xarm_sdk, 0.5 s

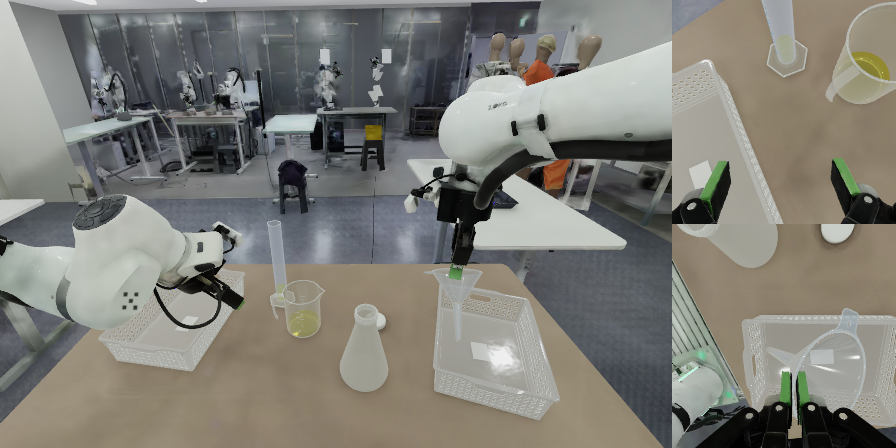R 437 -266 230, -12 8 -99, 93 -33 -14, 3. L 482 219 133, 50 -20 -84, -53 -84 -12, 84. Camera -74 -36 591, 90 1 -45, 1 -100 -1
right.set_servo_cartesian([437.2, -266.3, 230.1, -172.2, -1.9, 70.2])
right.set_gripper_position(35)
left.set_servo_cartesian([481.7, 219.1, 132.6, -172.1, -31.9, -36.2])
left.set_gripper_position(850)

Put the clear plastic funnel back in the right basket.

right.set_servo_cartesian([463.1, -322.5, 192.4, -159.1, 0.1, 72.0])
right.set_gripper_position(5)
